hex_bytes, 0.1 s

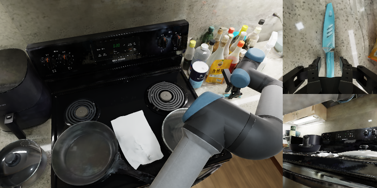R 502 819 610, 0 100 1, -5 -1 100, 40. Camera 847, 1 80 59, 100 -1 0

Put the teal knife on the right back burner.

800800800800800800FEA
